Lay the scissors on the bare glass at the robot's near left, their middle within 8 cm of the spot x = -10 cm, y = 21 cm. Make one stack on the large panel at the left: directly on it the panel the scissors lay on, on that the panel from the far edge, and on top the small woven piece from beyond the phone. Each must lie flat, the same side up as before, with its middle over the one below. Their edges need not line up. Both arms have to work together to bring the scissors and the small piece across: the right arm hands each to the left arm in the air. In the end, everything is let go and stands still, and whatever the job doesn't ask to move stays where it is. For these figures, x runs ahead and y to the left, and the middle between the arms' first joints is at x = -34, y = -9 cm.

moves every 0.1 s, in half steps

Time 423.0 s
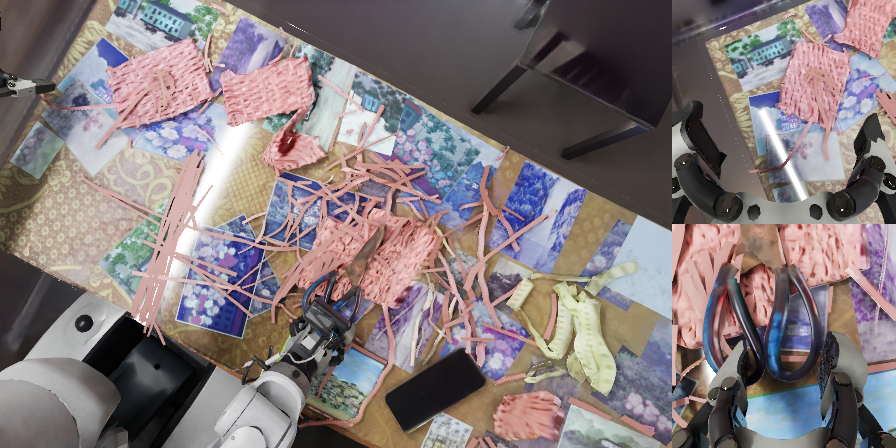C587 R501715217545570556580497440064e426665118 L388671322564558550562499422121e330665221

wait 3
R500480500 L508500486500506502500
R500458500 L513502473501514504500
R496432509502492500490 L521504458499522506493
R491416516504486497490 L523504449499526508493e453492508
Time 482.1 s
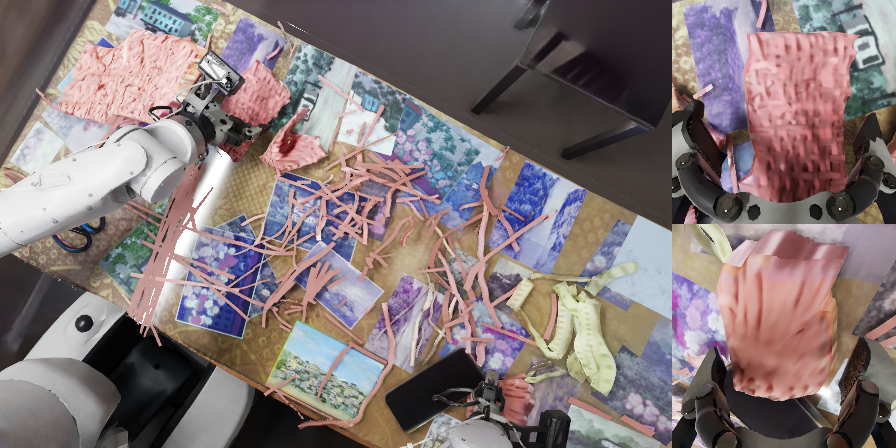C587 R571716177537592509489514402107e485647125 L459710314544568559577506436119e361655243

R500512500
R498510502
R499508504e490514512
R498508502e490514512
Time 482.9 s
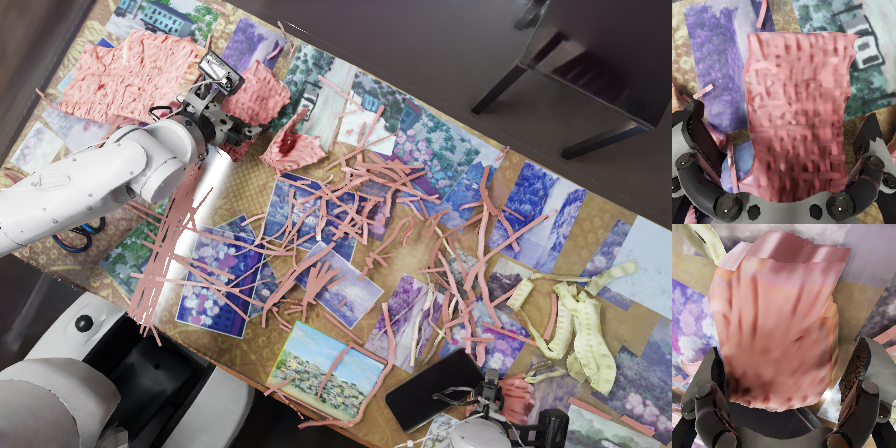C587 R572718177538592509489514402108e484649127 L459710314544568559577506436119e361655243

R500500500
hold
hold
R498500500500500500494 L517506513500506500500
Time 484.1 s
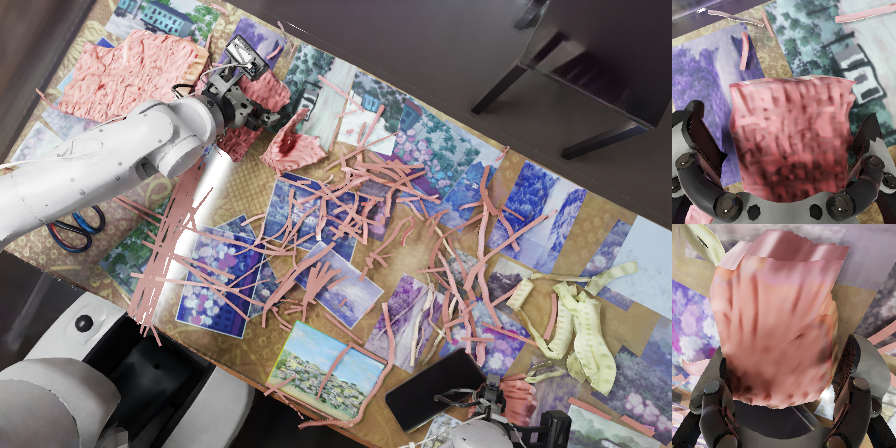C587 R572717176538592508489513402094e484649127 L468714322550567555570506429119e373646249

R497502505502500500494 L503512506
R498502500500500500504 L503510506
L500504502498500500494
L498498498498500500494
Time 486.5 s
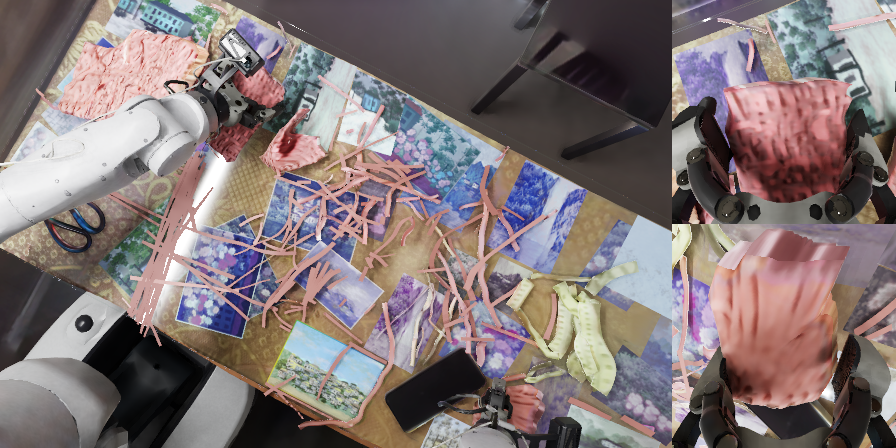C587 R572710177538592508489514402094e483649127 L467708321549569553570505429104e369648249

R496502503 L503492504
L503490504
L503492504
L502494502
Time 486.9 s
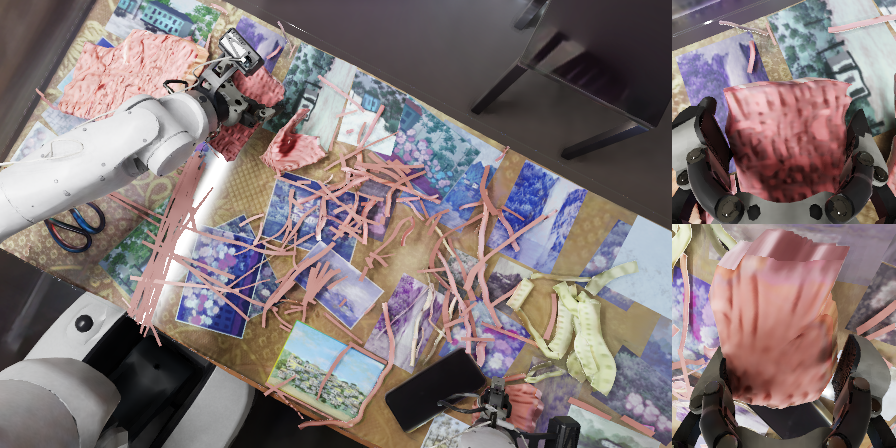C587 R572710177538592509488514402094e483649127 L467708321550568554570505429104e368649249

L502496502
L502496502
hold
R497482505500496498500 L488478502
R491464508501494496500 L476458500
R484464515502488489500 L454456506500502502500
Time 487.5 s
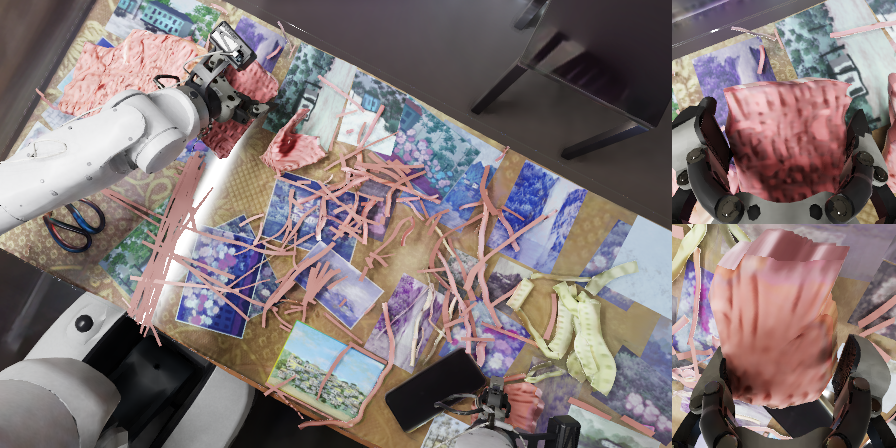C587 R571707178538592510491515402094e483649126 L465703322550568554570505429104e365650250

R475476521503482485500 L441464509498506502500
R468486524503478485500e462524480 L435470512498508500500
R468488524504480487500e461526485 L431482514500510498500
R466488526504480487500 L428494517500512500500
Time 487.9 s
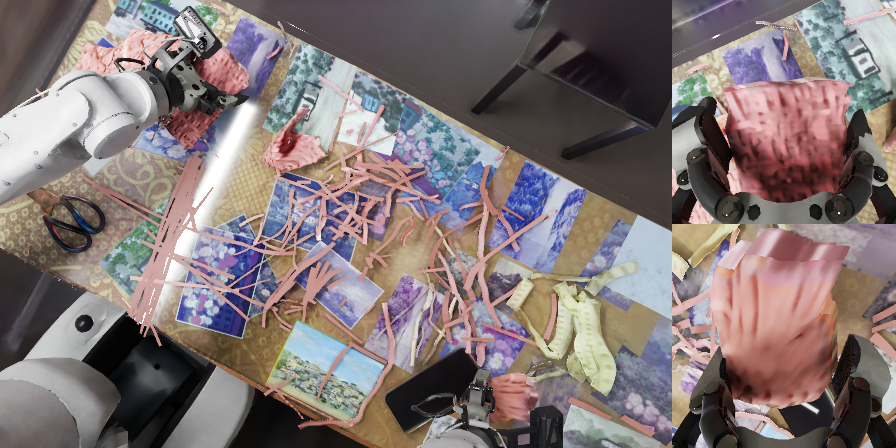C587 R565702184547586519508517402094e476653121 L452696324554568550564505423104e351653252

R468486526503480485500 L422504520500512502500
R478490516503488491500 L448502515500508500500
R478490516503488491500 L448502515500508500500
R475486521502482487500 L440498515500512498500
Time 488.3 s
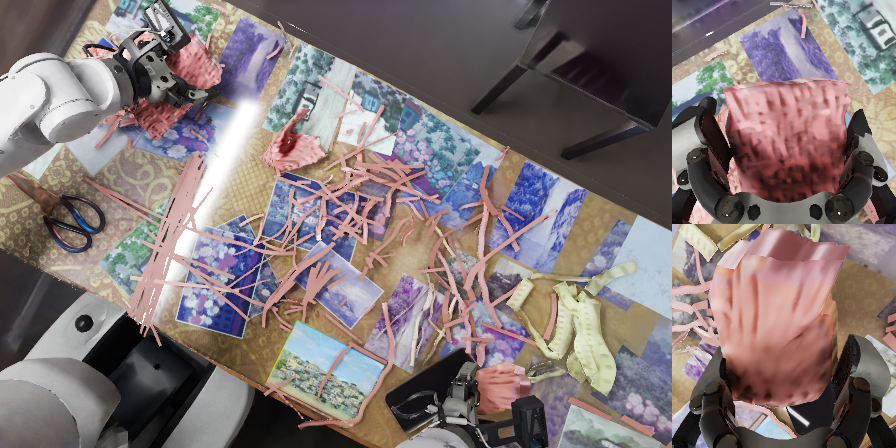C587 R561699187551583525518518403094e472654117 L443697326557568546558505419104e341654254

R468486526504478487500 L421498524500512500500
R477492516503486491500e476510490 L444500516500508500500
R475488519502486489500e474510490 L448504515500508500500e462500495
R466482528503480485500 L440508515500512500500e459498495
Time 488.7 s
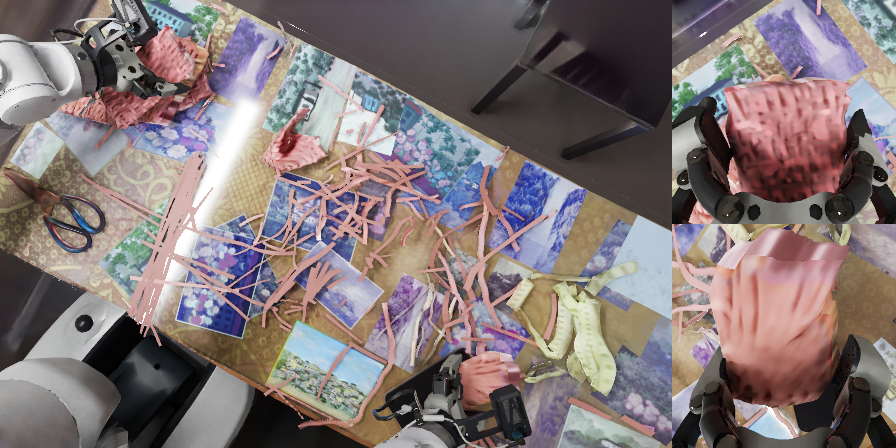C587 R555696193554577534534517407094e467656114 L429697329562568540550505414104e330653254

R468484526504480487500 L437510522500506500500
R464484527503478485500 L458526516
R457478534506472479500 L475544510
R446478540506468479500 L481548506
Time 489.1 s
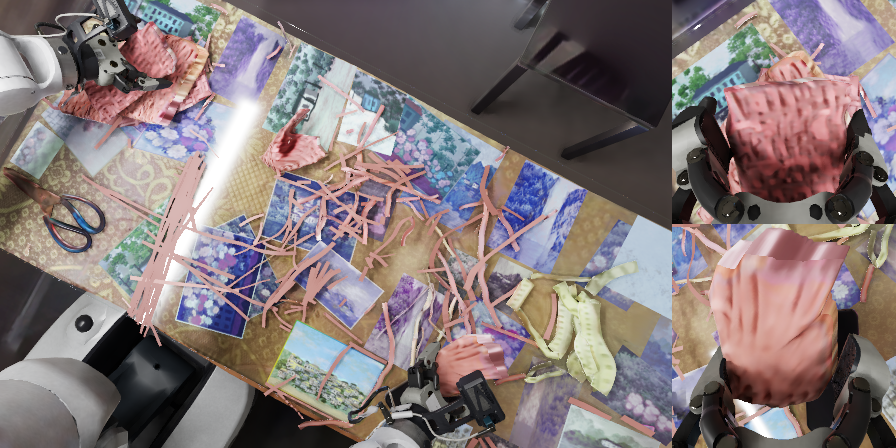C587 R547691200556568547552515416094e462656109 L422702333563567539549506413104e326652254

R446482538503468481500 L490536502
R444480540503466483500 L498518498500502500514
R441482543501464486500 L500510498
R464492527501478494500 L500504500498500500496
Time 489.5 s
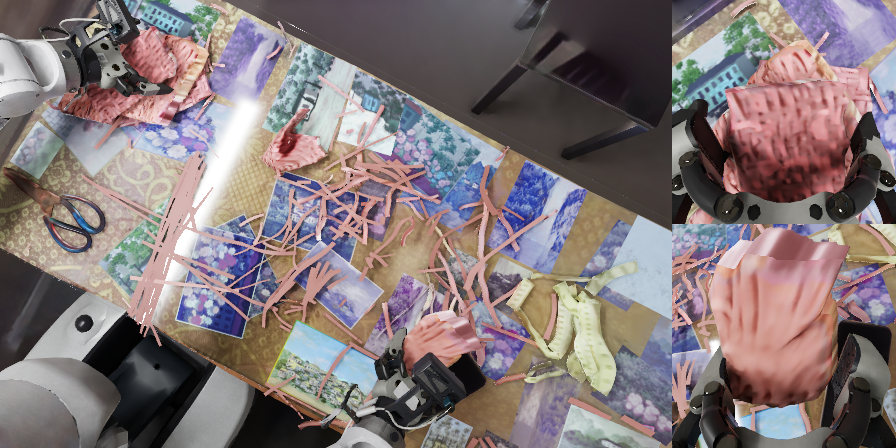C587 R538687207552561560570510429094e459655105 L421705333563567539548506412115e326652254

R465494529499478496500 L498504498498500500505
R454490539499470494500 L500498500500500500508
R461492531499476494500 L500498500500500500509
R461494529499476496500 L500494500
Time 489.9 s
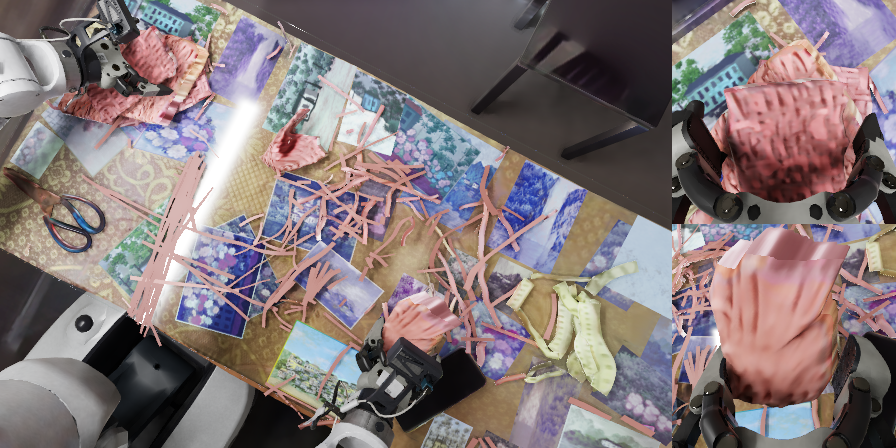C587 R529686214542559569582507444094e461653103 L421705333563568538548506412119e326652254

R448494540498470498500 L498490500
R459494532498476500500e512500508 L498490500
R462494535498476500500e517500513 L496476499
R453494543496470501500 L495460495
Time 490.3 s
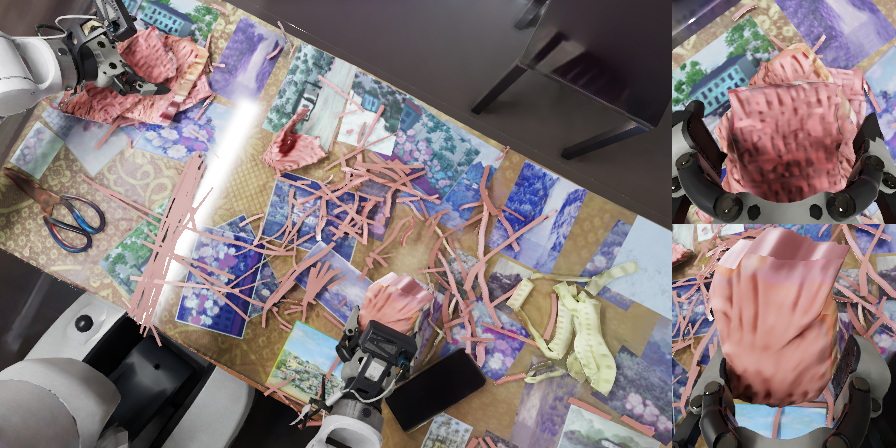C587 R519685221528561574592507460094e464652104 L421701332563568538548505412119e325652254

R461496533496476501500 L495464497
R469494530498480498500 L494456491500504500500
R461496533498474500500 L491444481498510500500
R459496534498474500500 L493436483500510498500
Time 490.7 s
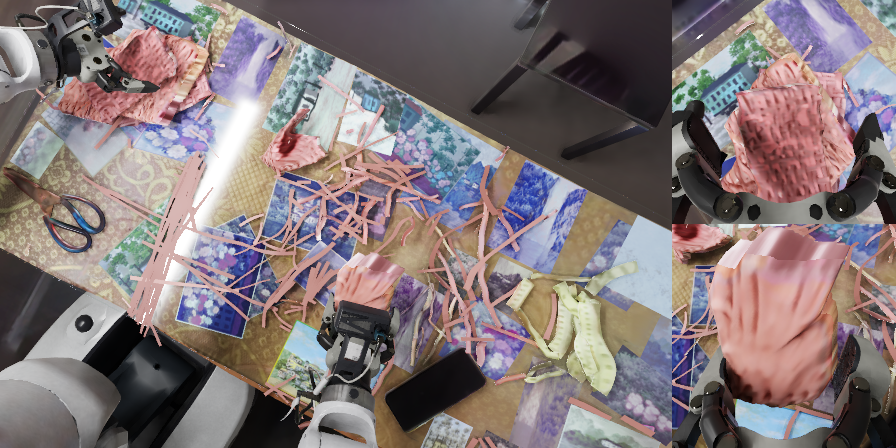C587 R510685227514563577597506477094e469651107 L420691330564568535544505410119e321650255

R458496538496472501500 L494458477497518496500
R447496544494468501500 L498478466495530495500
R466492535498478500500 L494490479497520496500
R466492535498476500500 L493492481498520498500
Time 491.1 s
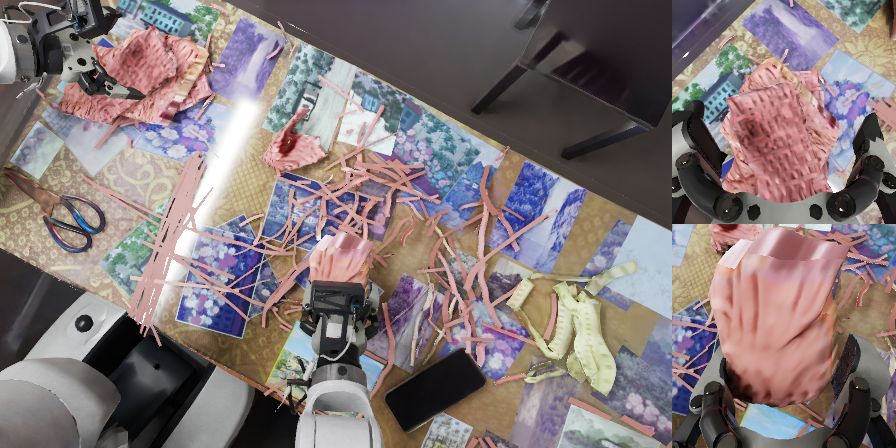C587 R501684234499565576600507496094e474651113 L420686324571566522528502404119e318648256

R452496539496468501500 L496488468497530496500
R463494533498476498500 L497492482497520496500
R463494531498478498500 L496492480497520496500
R446498536496470501500 L498488468495530497500
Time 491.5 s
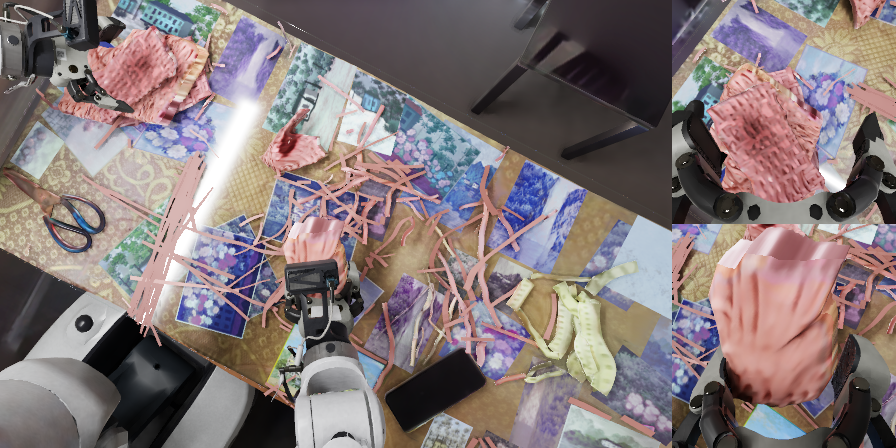C587 R494684239487567573599506512094e478651119 L420684318576565509513499401119e316646258

R457496532498476500500 L496490480498522498500
R459496530498476498500 L499490482497520496500
R444498530496470499500 L499488470495528495500
R454496527498478500500 L498490480497520496500
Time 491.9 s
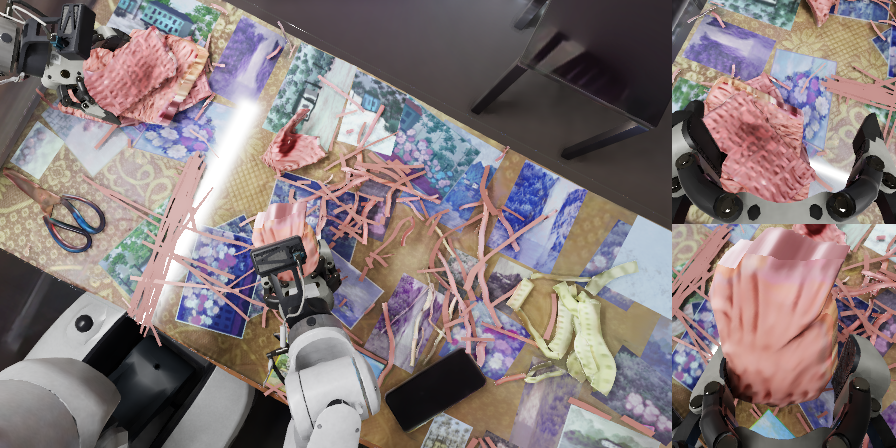C587 R483685245473569567595507531094e480652127 L420682312578562492493496400119e316644261

R454496527498478498500 L499490482500520498500e492470526
R441502525496470499500 L499488470497530496500e496464533
R451498523498476500500 L494492481498522498500
R453498521498476498500 L496492480498520498500
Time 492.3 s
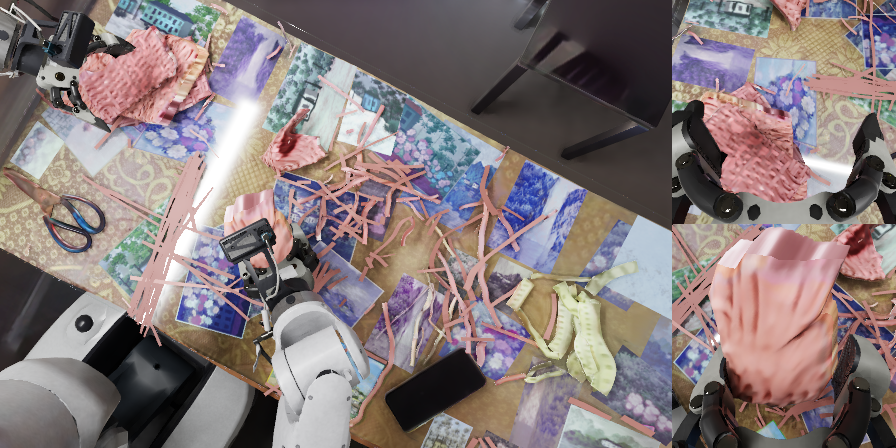C587 R472685249462572558587507548094e481653136 L420679306577559477475495403119e316636267

R439502521495470497500 L497488470497530496500
R447500520498476498500 L489496482500524502500e494382566
R449500519498476498500 L486498480498526502500e517376562
R440504519495470497500 L486494476498530500500
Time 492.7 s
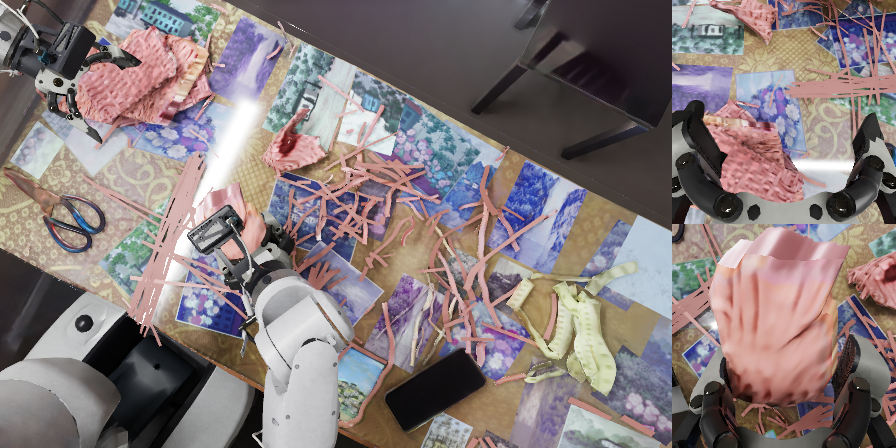C587 R461686252453574548577508564094e482652144 L421677300574556462459494409119e316616279

R447500520497476496500e520478543 L489494482500526500500e544398543
R447498520497476496500e524472544 L486490480500530500500e562398538
R446504516495470495500 L487488474500534500500
R458500516495478497500 L493492483502524502500
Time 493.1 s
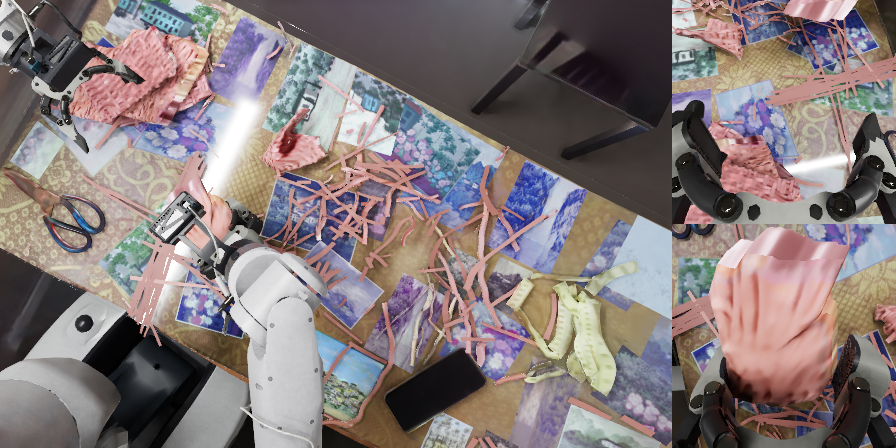C587 R450687255447576536564508576094e485649153 L419675295566553447441494420119e327600285

R466498514498484498500e515476536 L493494483502524502500
R468500512498484498500e518470533 L496488468497532496500
R483502507497490496500 L506490454497538496500
R497498505 L513496449497536496500
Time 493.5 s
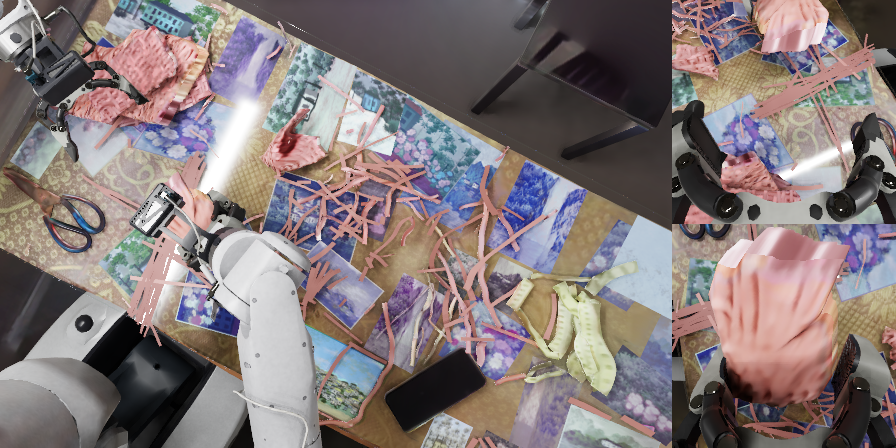C587 R445687256445578531558509581094e486646159 L419673288556550434426494433119e337596286

L528506450498522498500
Re516482499 L535516459500508500500e544492498
Re520478500 L532518464e540488497
R506500501 L521516472
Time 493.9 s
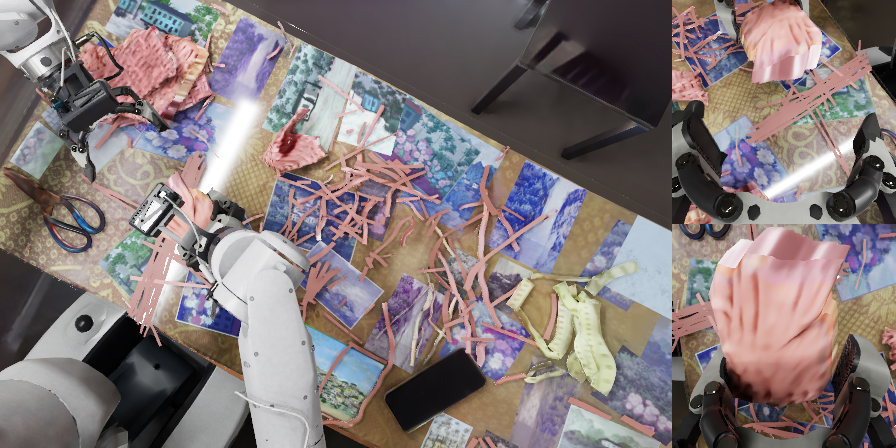C587 R445687256445578531558509581094e488643159 L425675279549549428420494441119e346595286

L518510478500504500500
L512504488
L510506490e526488495
L510506490e528482495
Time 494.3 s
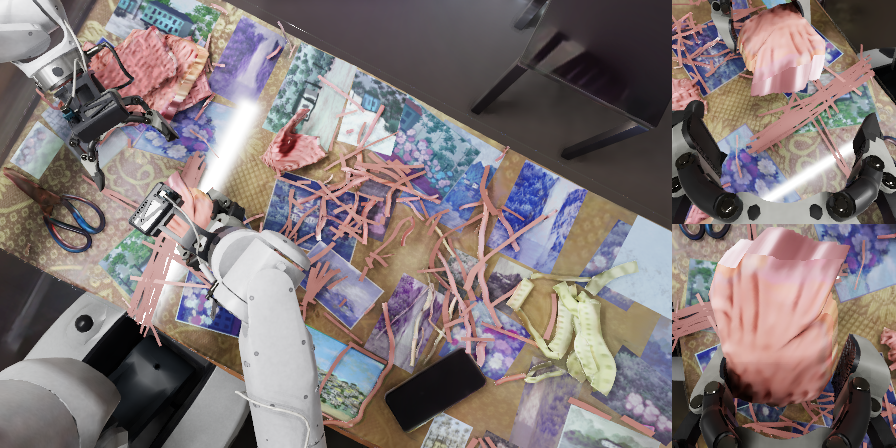C587 R445687257445578531557509581094e489643159 L428676276549548428419495441119e349595285

Re514484498 L508508490
Re514484498 L508506490
R504502499 L510506490
L510504490e522490496
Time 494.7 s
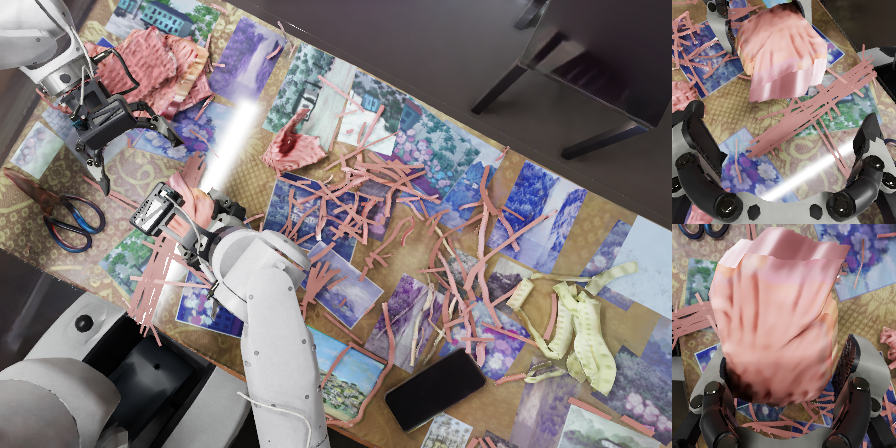C587 R445687257445578531558509581094e490641159 L430677274549549428419495442119e353594285

L510504490e525488493
L503504495
hold
hold
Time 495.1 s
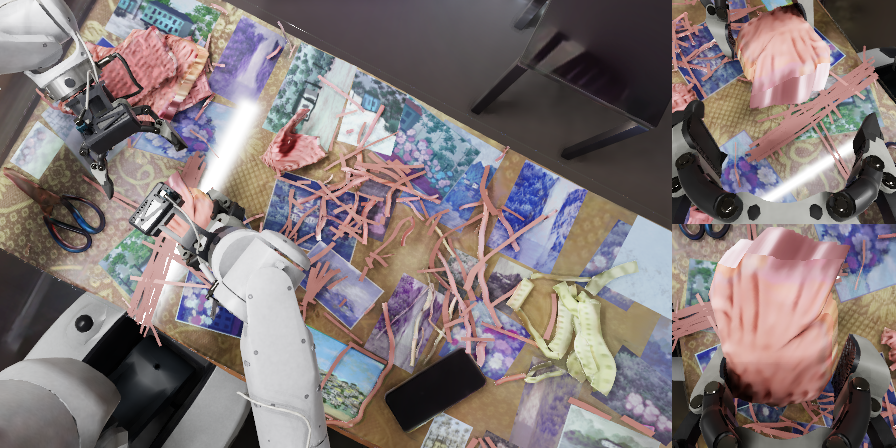C587 R445687257445578531558509581094e490641159 L431678273548549428419494442119e356593284

hold
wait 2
L515504483499498504500
L529508470497498509500
L521504472497500507500
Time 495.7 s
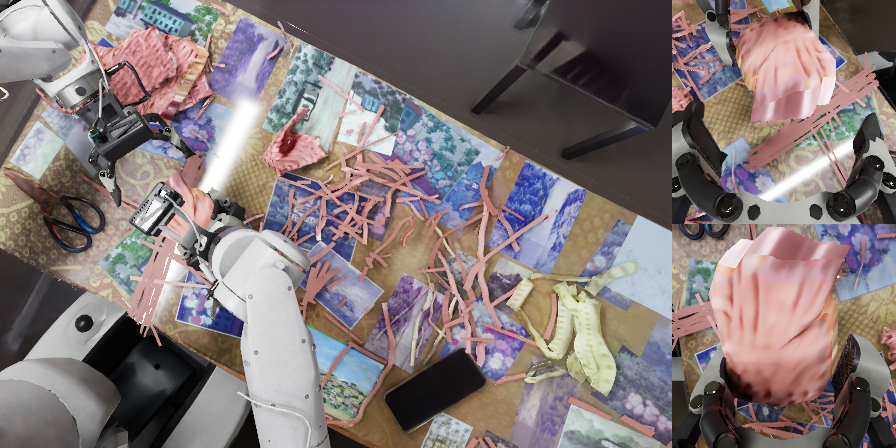C587 R445687257445578531558509581094e490641159 L434679270548550428420491441119e358592283

L518504478
L517508479498500502500e529494491
L518506476e534492488
L509508482499502504500
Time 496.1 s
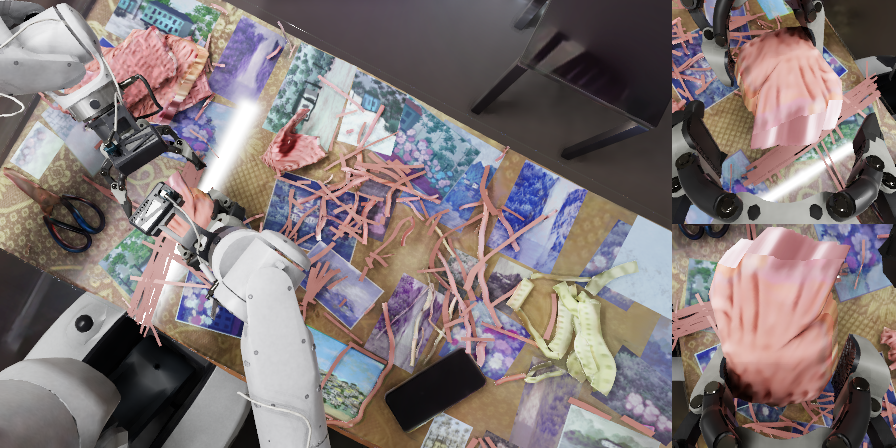C587 R445687257445578531558509581094e490641159 L437679266547549427420490441119e362592282

L508506488
L508506488
L506506489
L508506486e519492493
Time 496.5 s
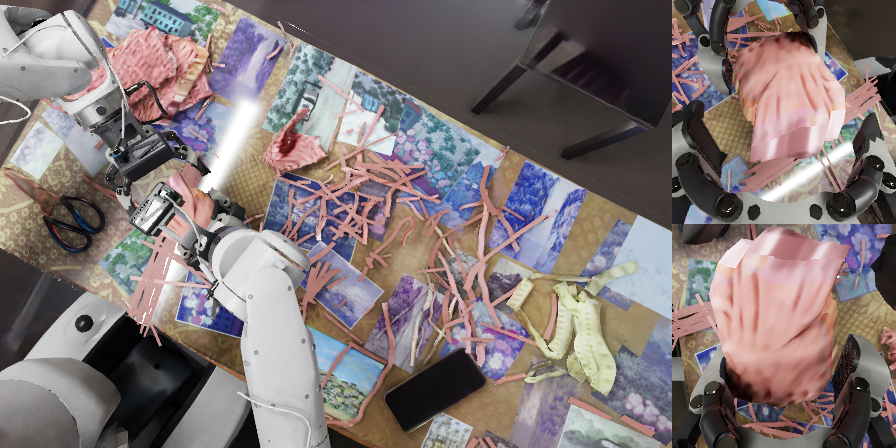C587 R445687257445578531558509581094e490641159 L439680264547550427420489441119e364592281

L508506486e523492490
L502506489
L501502496502500502494
L500502500502500500494
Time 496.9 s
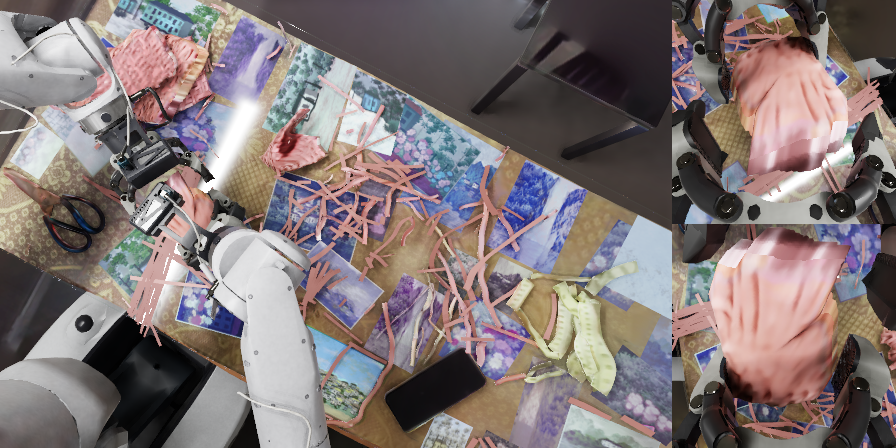C587 R445687257445578531558509581094e490641159 L440681262547550427420489441116e367590280

L500500500500500500488
L498500500500500500488
L498502500500500500488
L500502500500500500493
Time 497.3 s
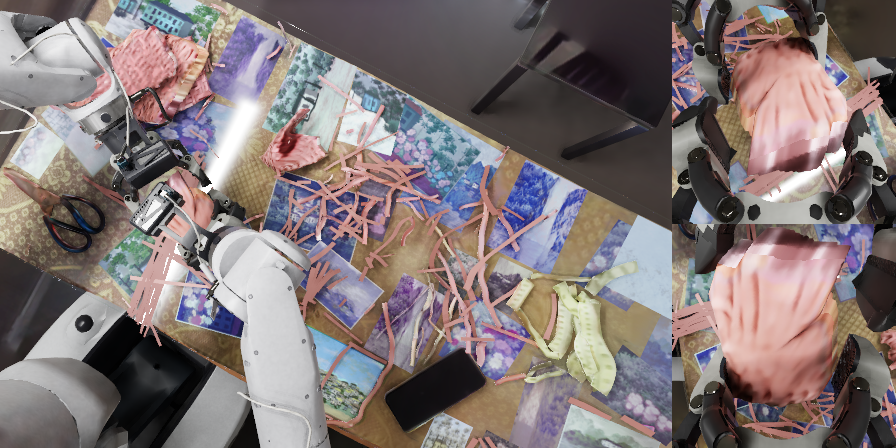C587 R445687257445578531558509581094e490641159 L440681262547550427420489441101e367590280

hold
hold
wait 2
L500500500500500500494
L500500500500500500494
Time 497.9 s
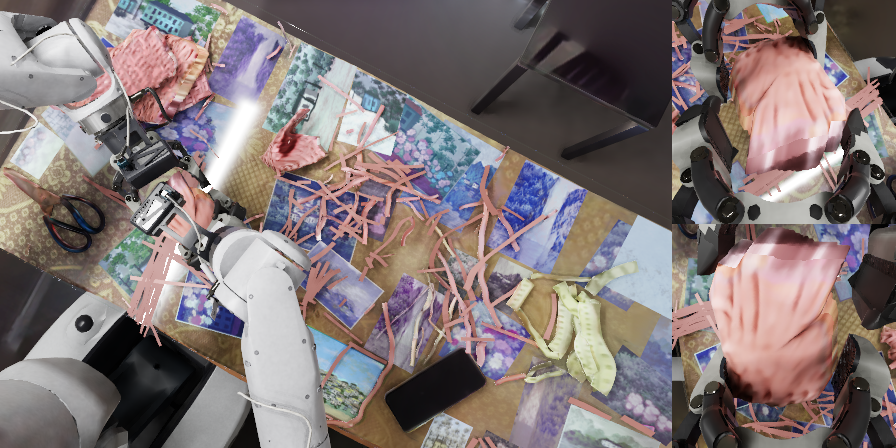C587 R445687257445578531558509581094e490641159 L440681262546550427420489441098e367590280

L500500500500500500488
L500500502500500500488
L500498502500500500488
L500500502500500500494
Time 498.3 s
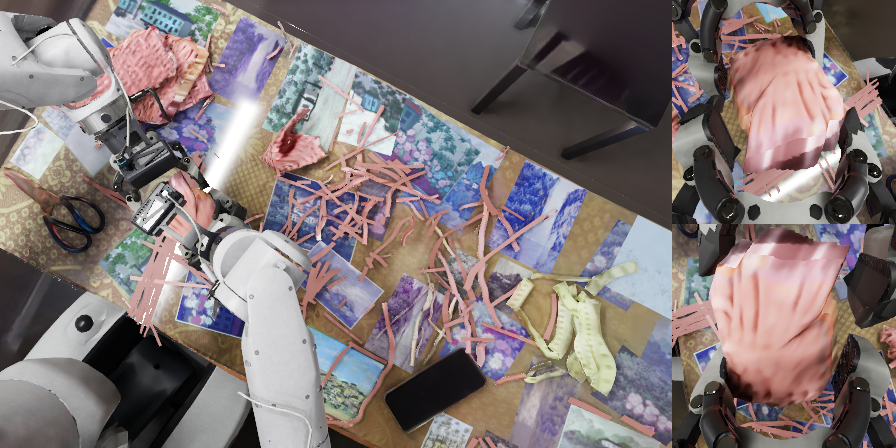C587 R445687257445578531558509581094e490641159 L440681262546550427420488441094e367591280

L500500502500500500494
L500500502500500500494
L500498502500500500504
L502498502
L502500500
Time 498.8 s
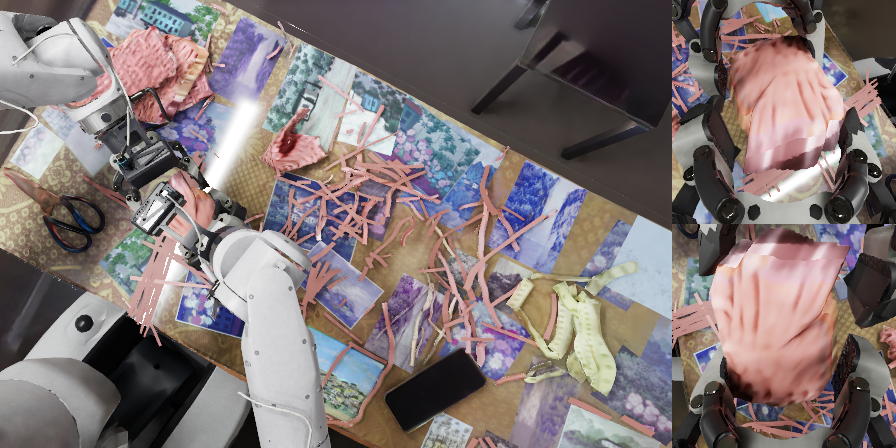C587 R445687257445578531558509581094e490641159 L440681262546550427420488442094e367591280

hold
hold
R498498498500498502520
R498498498500498502520
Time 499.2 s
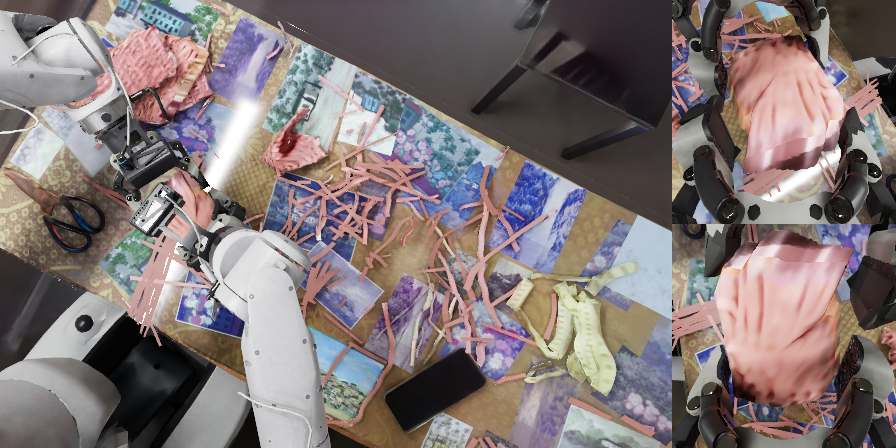C587 R445687256445578531557509581099e490641159 L440681262546550427420488441094e367591280

R502500500500500500515
R506504501
R506504501
R504502499
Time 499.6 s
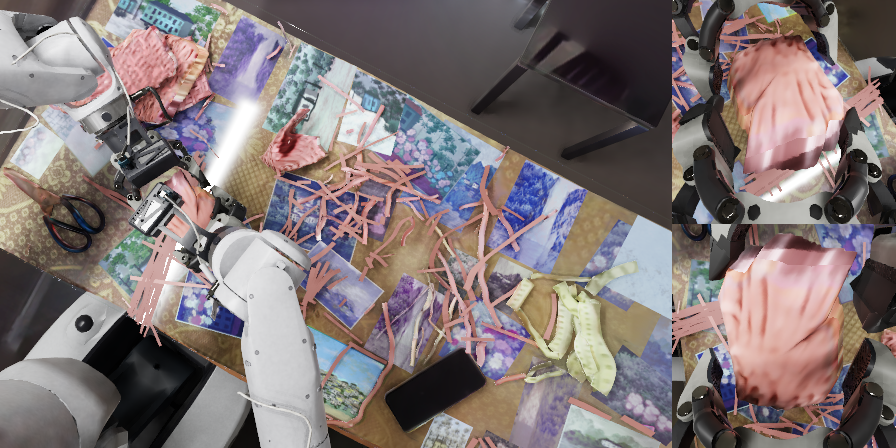C587 R444686257444577531557509582113e490641159 L440681262547550427420489441094e367591280

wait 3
R517500491
R529500481
R543500470 L483496519
R548500463 L468492536
